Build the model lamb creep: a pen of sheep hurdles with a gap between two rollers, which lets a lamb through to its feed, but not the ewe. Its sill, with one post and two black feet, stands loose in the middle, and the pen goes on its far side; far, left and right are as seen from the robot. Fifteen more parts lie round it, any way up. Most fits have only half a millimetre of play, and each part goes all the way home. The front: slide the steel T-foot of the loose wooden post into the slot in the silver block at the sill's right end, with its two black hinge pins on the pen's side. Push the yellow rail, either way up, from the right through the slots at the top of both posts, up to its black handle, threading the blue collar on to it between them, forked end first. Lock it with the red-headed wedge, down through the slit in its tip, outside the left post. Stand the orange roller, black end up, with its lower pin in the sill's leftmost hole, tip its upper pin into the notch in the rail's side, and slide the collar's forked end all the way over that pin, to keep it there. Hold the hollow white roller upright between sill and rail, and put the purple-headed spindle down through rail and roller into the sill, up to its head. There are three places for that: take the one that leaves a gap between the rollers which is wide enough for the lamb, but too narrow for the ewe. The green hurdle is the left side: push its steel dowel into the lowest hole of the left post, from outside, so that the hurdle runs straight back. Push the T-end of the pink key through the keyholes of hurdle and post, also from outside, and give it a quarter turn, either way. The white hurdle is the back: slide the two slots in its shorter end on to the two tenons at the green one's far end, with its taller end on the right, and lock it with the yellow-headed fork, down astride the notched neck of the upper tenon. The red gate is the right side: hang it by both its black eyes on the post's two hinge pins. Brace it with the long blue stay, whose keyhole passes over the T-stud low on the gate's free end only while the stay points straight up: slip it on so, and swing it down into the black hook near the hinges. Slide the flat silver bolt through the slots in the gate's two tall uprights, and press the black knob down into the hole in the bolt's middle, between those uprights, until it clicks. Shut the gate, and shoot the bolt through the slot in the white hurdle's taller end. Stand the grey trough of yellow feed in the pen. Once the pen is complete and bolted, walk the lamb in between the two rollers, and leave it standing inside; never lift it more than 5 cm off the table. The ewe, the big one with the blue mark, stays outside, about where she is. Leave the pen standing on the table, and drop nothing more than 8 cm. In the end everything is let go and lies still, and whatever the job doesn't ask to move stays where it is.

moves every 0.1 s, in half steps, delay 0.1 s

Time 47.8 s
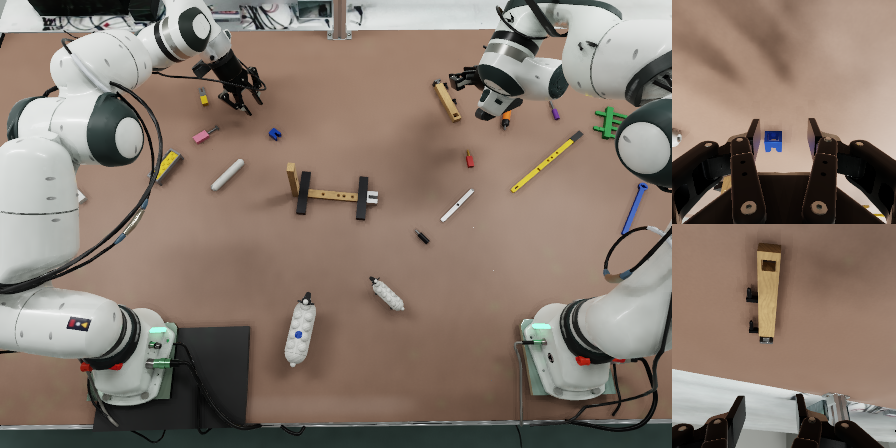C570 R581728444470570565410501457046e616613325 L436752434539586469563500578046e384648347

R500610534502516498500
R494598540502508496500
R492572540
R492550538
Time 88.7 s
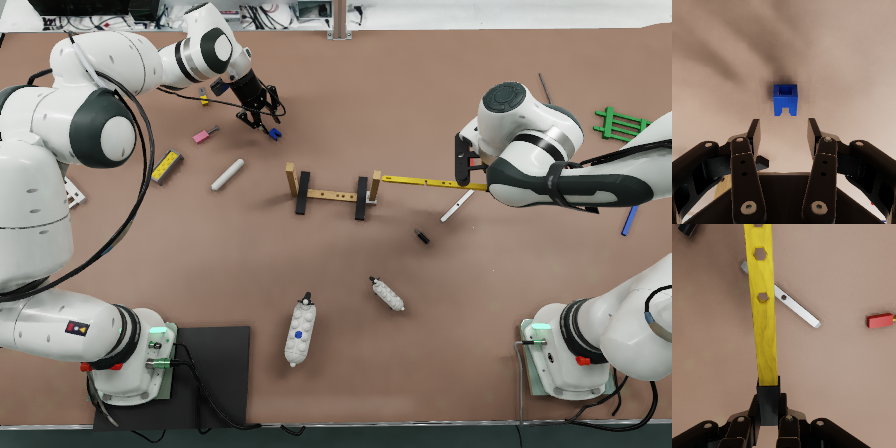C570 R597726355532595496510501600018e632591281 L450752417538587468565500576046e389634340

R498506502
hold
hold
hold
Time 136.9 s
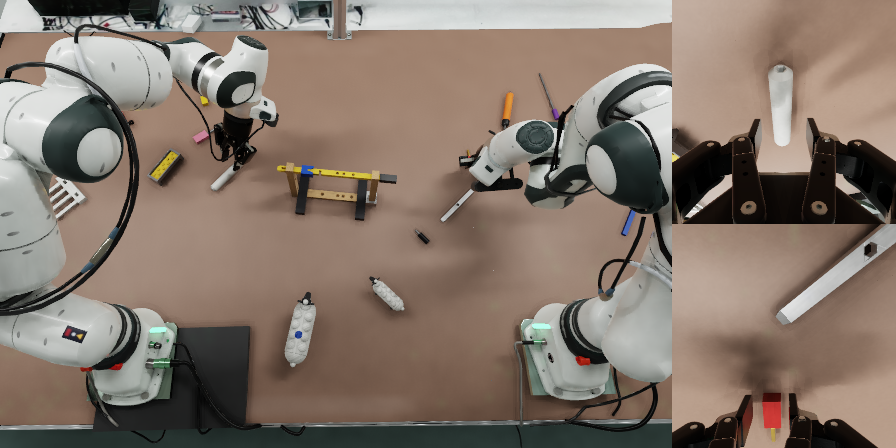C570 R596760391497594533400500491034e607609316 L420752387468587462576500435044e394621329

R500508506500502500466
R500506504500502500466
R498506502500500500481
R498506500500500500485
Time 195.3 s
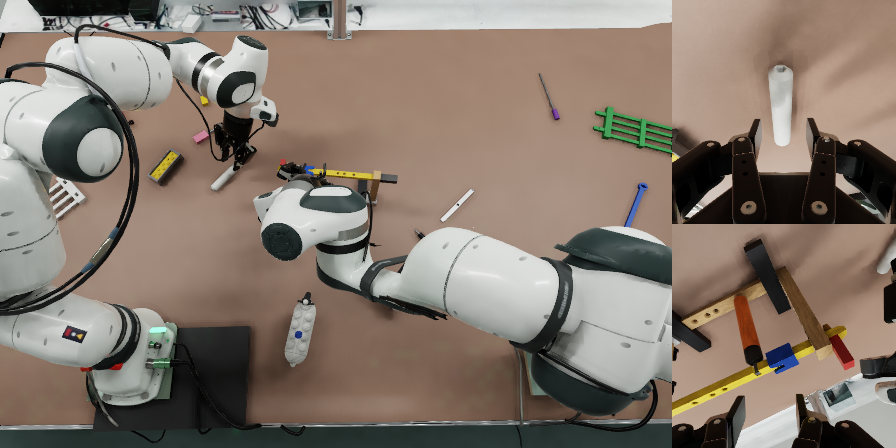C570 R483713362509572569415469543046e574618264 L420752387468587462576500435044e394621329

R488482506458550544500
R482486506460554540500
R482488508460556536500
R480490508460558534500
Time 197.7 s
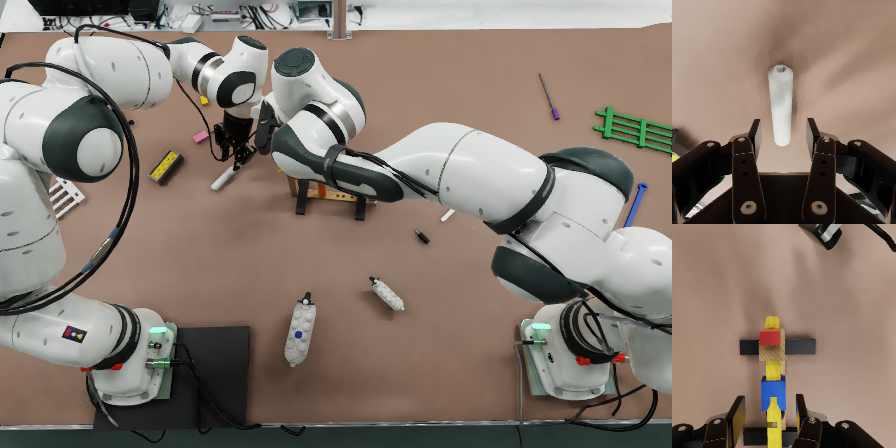C570 R478719368498600501510499600046e572626295 L420752387468587462576500435044e394621329

R502504498
hold
hold
hold
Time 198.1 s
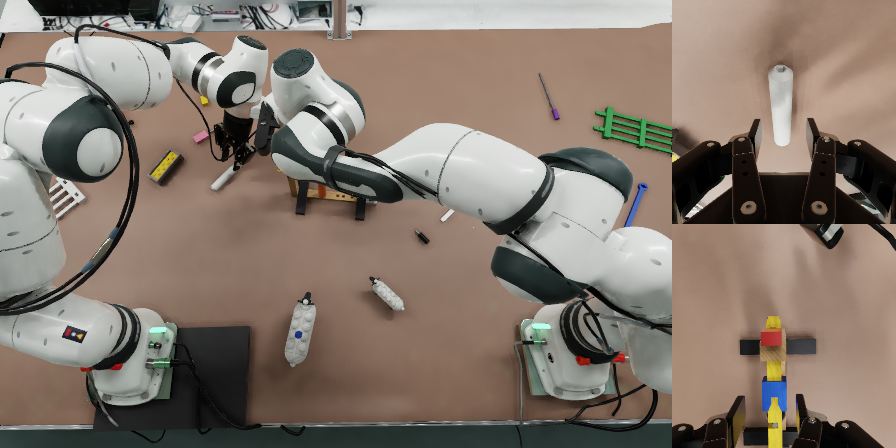C570 R478720368499600501510499600046e572626295 L420752387468587462576500435044e394621329

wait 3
R500510502
R500520502
R500530502
R500536502
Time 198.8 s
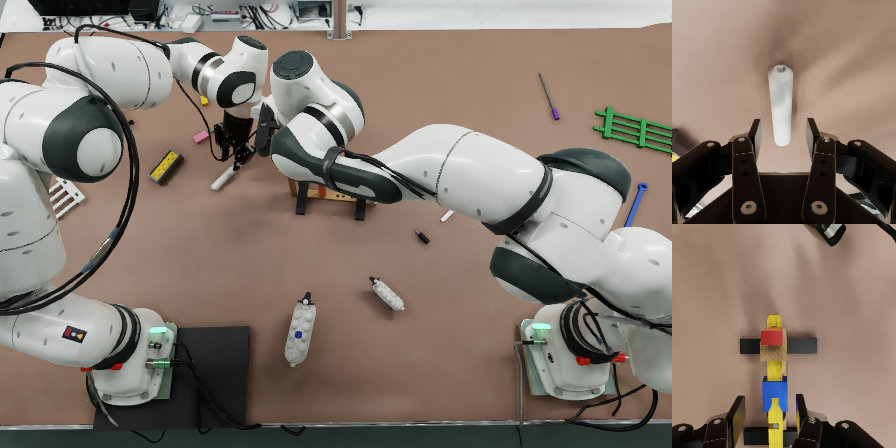C570 R478721367500600500509500600046e571627295 L420752387468587462576500435044e394621329

R498534504
R494530504
R492522504
R492514502
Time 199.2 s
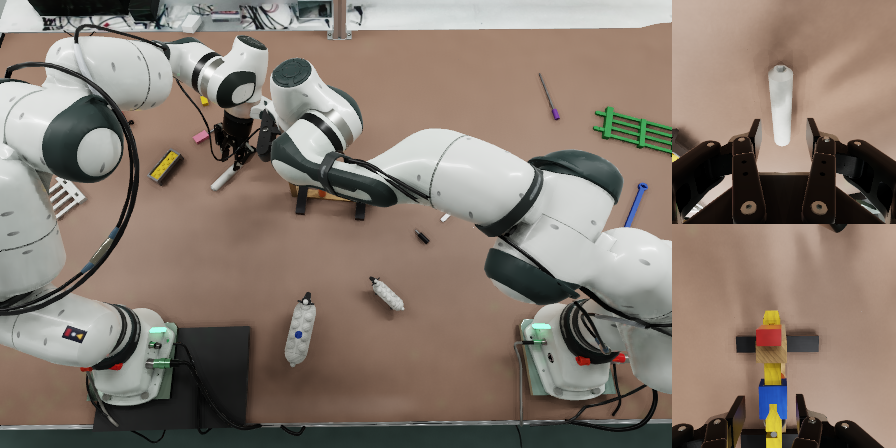C570 R479726368502600501509499600046e570628295 L420752387468587462576500435044e394621329

R492508502
R492506500
R492504500
R492506500
R492508500
R492508500
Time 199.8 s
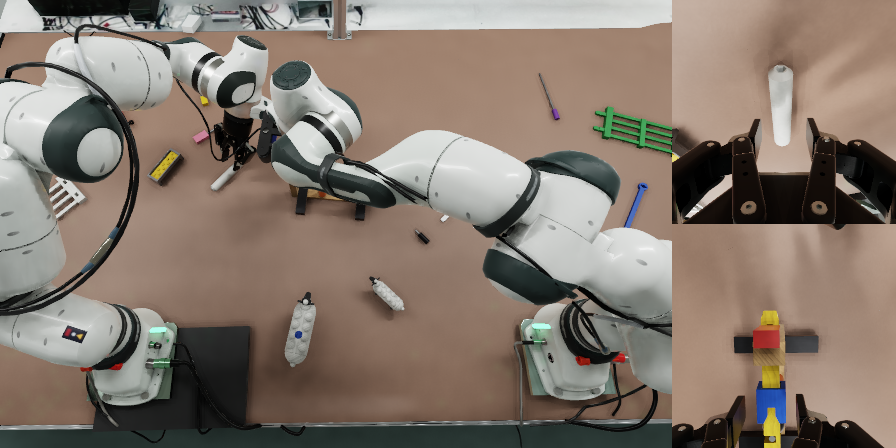C570 R479727368502600501509499600046e570629295 L420752387468587462576500435044e394621329

R494508498
R494508496
R496508496
R496508494
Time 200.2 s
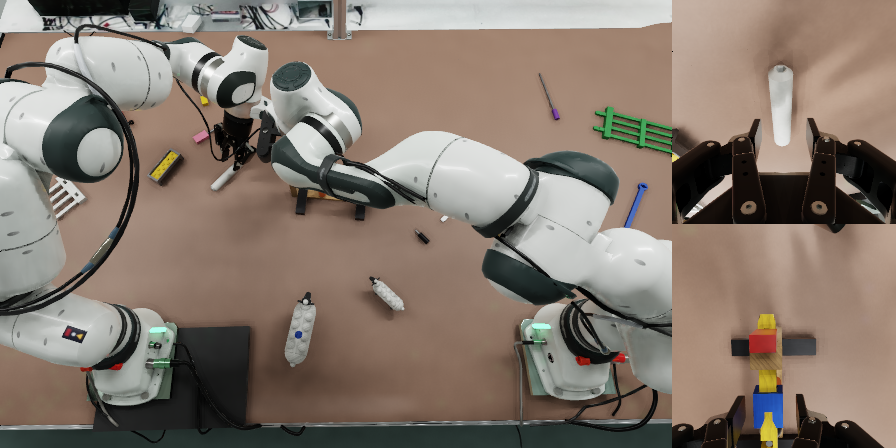C570 R479727369501600502509498600046e569629295 L420752387468587462576500435044e394621329

R498506494
R500504494
R500502494496500502460
R500502494496500502460
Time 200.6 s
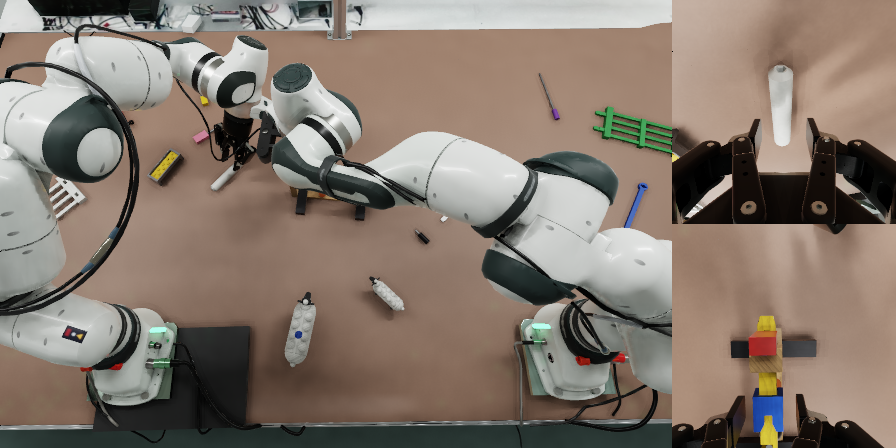C570 R478728368501600502510498600046e569630295 L420752387468587462576500435044e394621329

R500502496498500502460
R500502498498500502469
R500500498498500502475
R502500498498498500475
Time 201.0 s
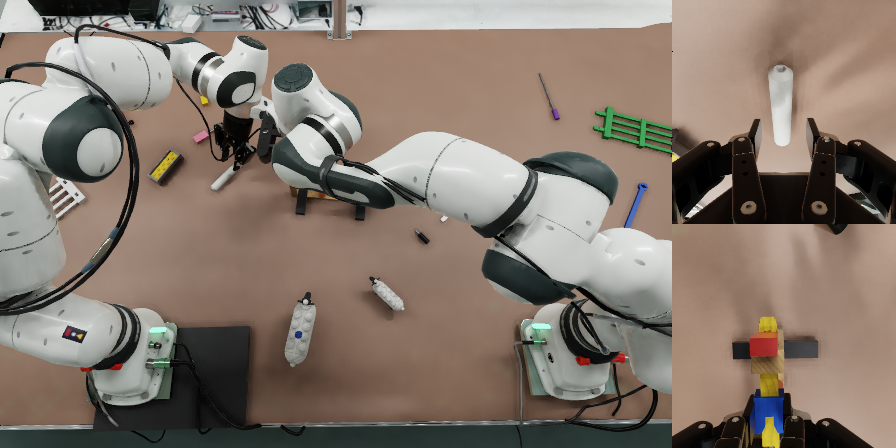C570 R478728368500600501510499599025e569630295 L420752387468587462576500435044e394621329

R502500498498498500475
hold
hold
hold
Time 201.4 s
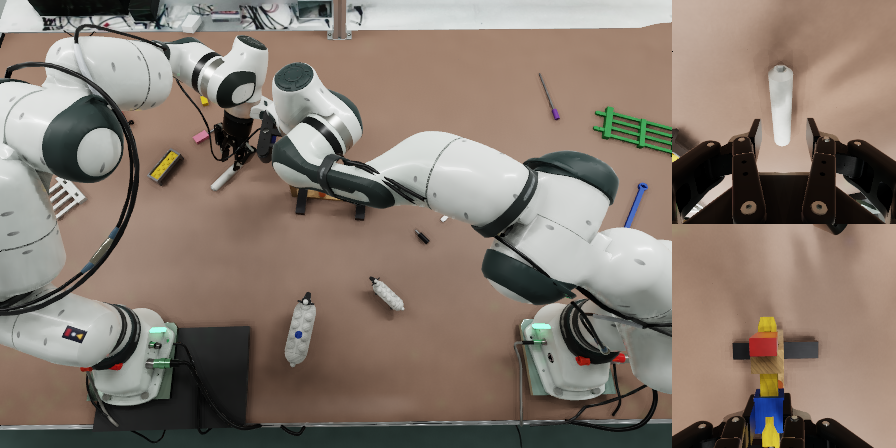C570 R478728368500600501510499599025e569630295 L420752387468587462576500435044e394621329

hold
hold
hold
hold
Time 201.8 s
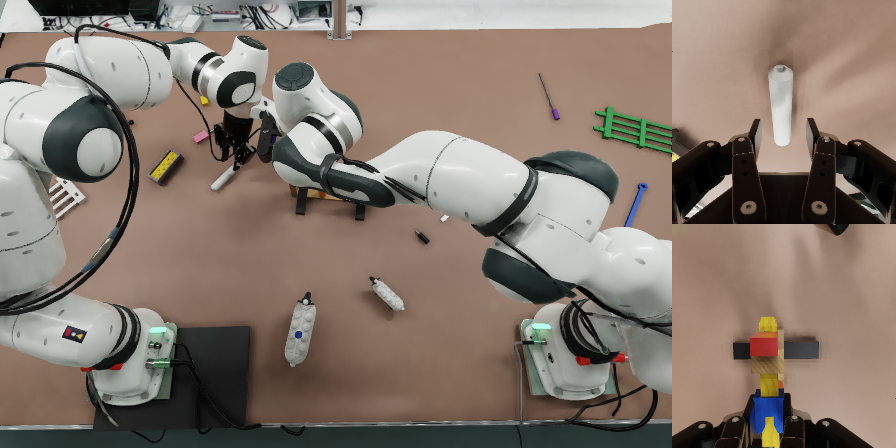C570 R478728368499600501509500600025e570629296 L420752387468587462576500435044e394621329

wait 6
R506500498
R510500496
R514500496
R518500496500502500490
R520500496
R520500496500502500490
R520500496
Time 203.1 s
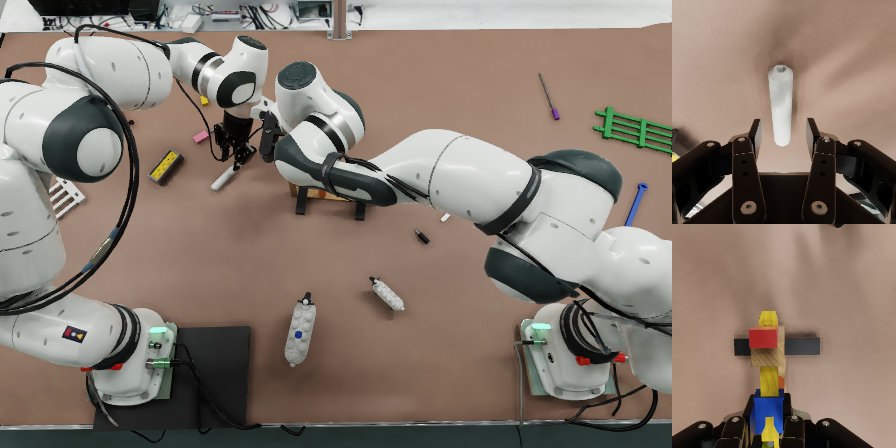C570 R480728368500600500510500599025e570628295 L420752387468587462576500435044e394621329

R518500496500502500490
R518500496
R516500496
R516500496502502502490
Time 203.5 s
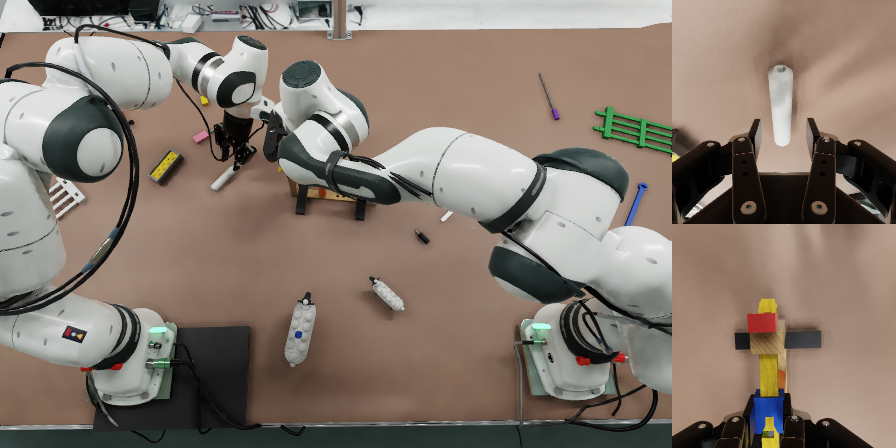C570 R482728368500600499511501599025e571627295 L420752387468587462576500435044e394621329

R518500496
R516500496
R514500496
R512500498
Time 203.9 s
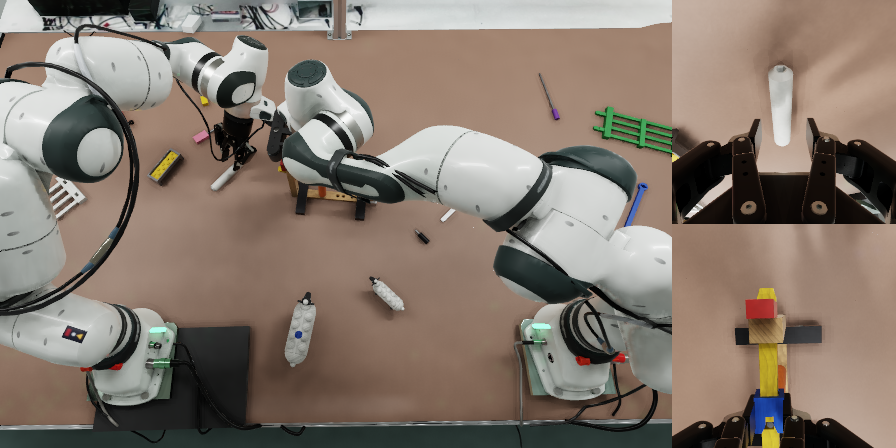C570 R484728367500600498512502599025e572625295 L420752387468587462576500435044e394621329

R512500498
R510500498
R510500498
R510500498
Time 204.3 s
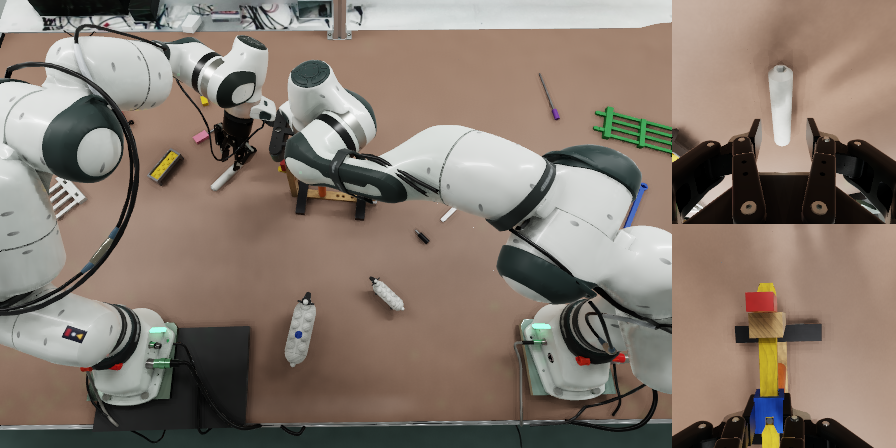C570 R485728367499600498512502599025e573624295 L420752387468587462576500435044e394621329

R512500498
R512500498
R510500498
R510500498
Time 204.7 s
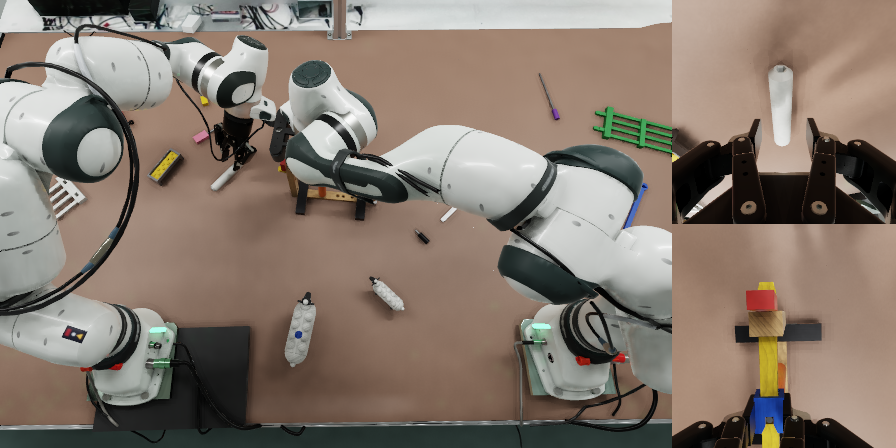C570 R485728367499600498512502599025e573624294 L420752387468587462576500435044e394621329

R510500498
R508500498
R508500498
R508500498
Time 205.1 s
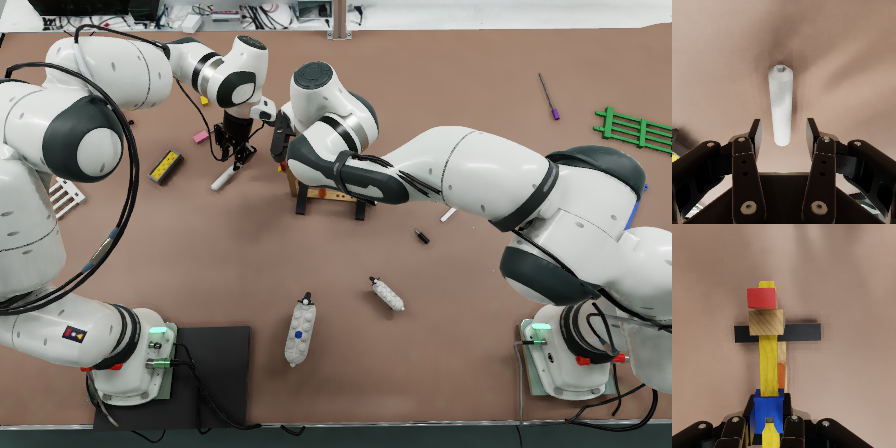C570 R485728367498600499512501599025e573623294 L420752387468587462576500435044e394621329

R506500498
hold
hold
hold
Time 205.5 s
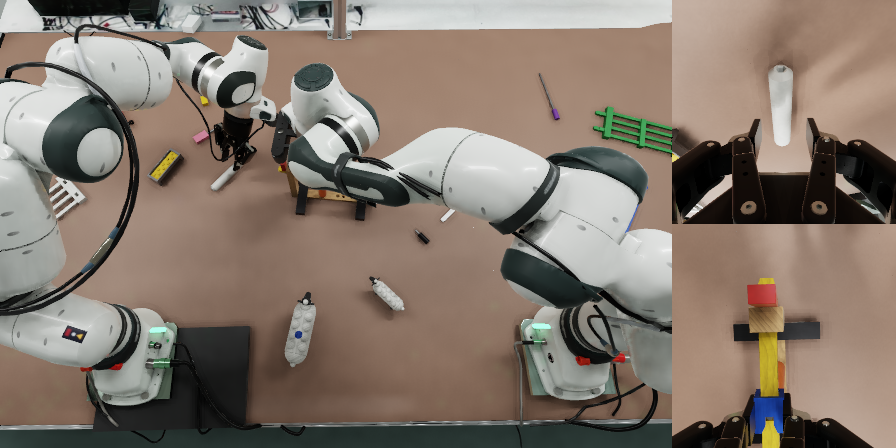C570 R486728367499600500512500599025e573623293 L420752387468587462576500435044e394621329

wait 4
L498510498
L496520496
L494530496
L492538496
L492538498
L492536500
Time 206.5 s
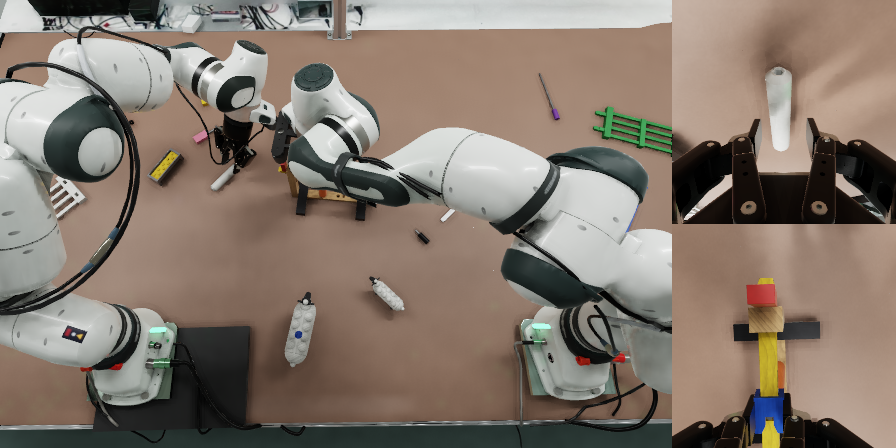C570 R486728367499600500512501599025e574623293 L420755385468587461576499435044e394621330

L494526502
L496518504
L498512506
L498508506
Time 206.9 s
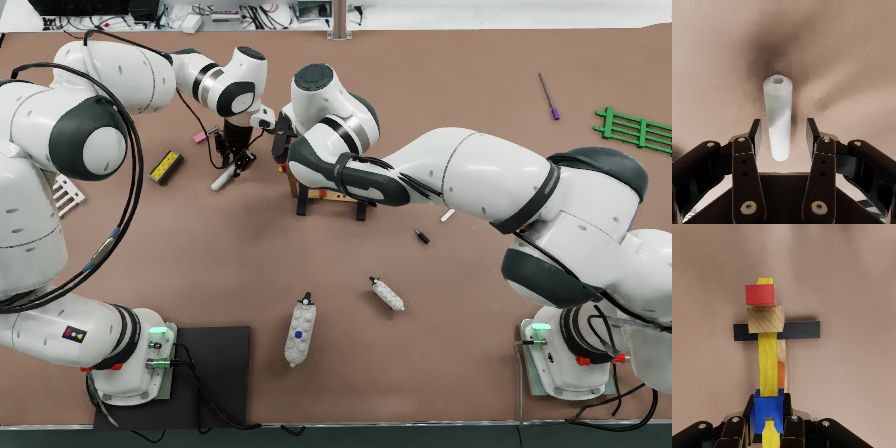C570 R486728367499600499512501599025e574623293 L419758385468587461576499435044e394623331

L496508506
L496510506
L496510506
L496510504
L496510504
L496510504
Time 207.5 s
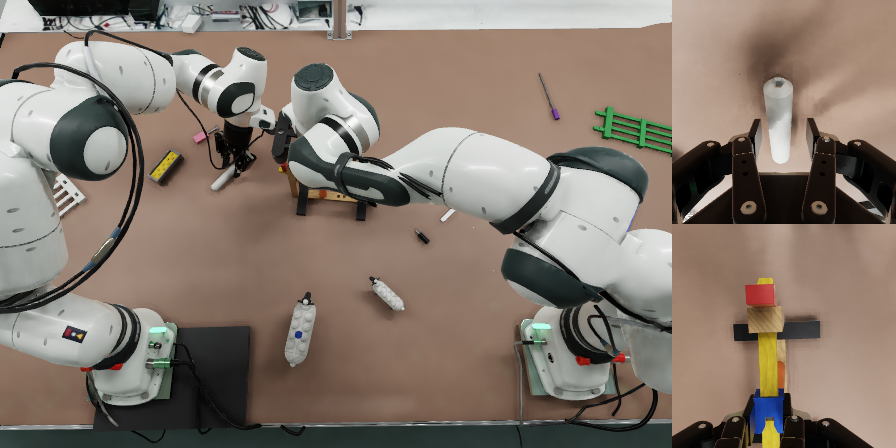C570 R486728367499600499512501599025e574623293 L419759385469587461576499436044e394623331

L496508504
L496508504
L496504504
L496502506
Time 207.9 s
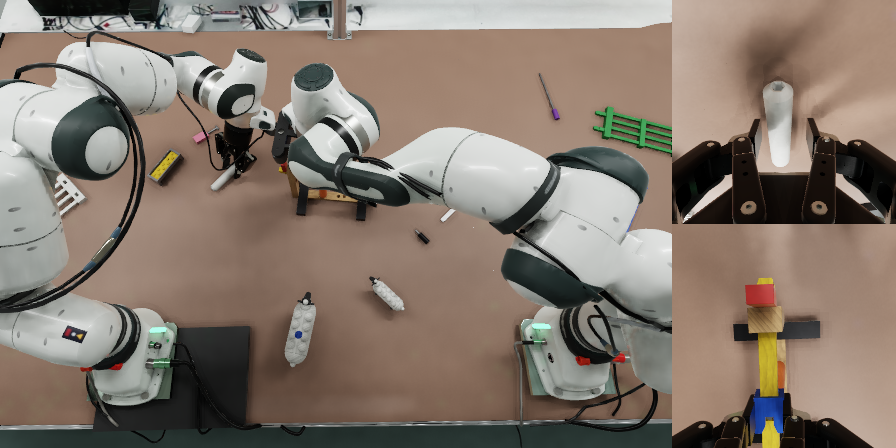C570 R486728367499600499512501599025e574623293 L419760385469587461577499436044e394623331

L496502506502500502460
L496500506502500502460
L498500504502500502460
L500500502500500502477
